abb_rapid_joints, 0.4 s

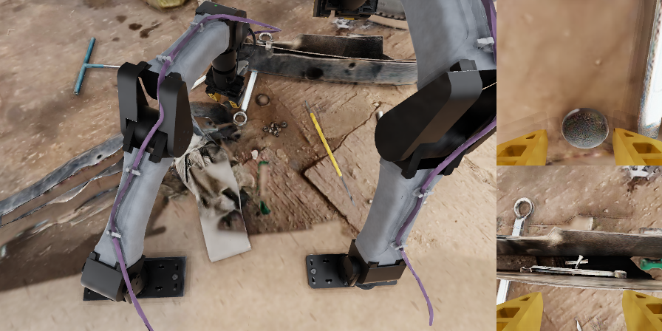R joints 3 129 137 -65 2 7, 548 -212 222, 54 -1 -84, -6 -100 -3, 51. L joints -23 156 144 -80 0 1, 463 44 18, -4 2 -100, -40 -92 0, 42. Camera 59 4 584, 33 -3 -94, -3 -100 2
T_ROB_R: MoveAbsJ [3.3,129.0,137.0,-65.5,2.3,7.1], vmax, fine, tool0;
T_ROB_R: g_MoveTo 51.2;
T_ROB_L: MoveAbsJ [-23.1,156.1,143.6,-79.9,0.0,0.8], vmax, fine, tool0;
T_ROB_L: g_MoveTo 41.6;

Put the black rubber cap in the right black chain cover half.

T_ROB_R: MoveAbsJ [3.6,127.9,135.5,-65.8,5.5,9.0], vmax, fine, tool0;
T_ROB_R: g_MoveTo 52.6;
T_ROB_L: MoveAbsJ [-23.3,157.1,144.0,-79.3,-0.2,1.6], vmax, fine, tool0;
T_ROB_L: g_MoveTo 42.3;
